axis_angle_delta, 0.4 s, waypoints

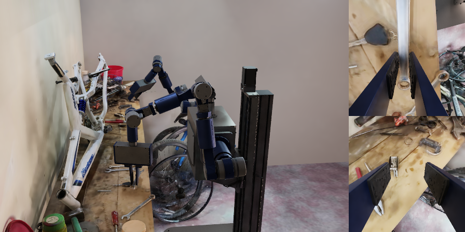R 421 -674 137, 49 -49 -72, -71 -71 0, 50. L 421 232 43, -1 0 -100, -97 25 1, 14. Base. Head 0 42. Camera 402 1659 855, -10 -93 -34, -99 10 0

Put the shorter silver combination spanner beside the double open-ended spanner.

right position: 0.0 0.0 0.0; gripper: 5.0
left position: 0.3 -0.1 0.5; rotation: -0.01 -0.73 -0.69 0.4; gripper: 0.0
base: 0.0 0.0 0.0
head: 0.0 -0.1
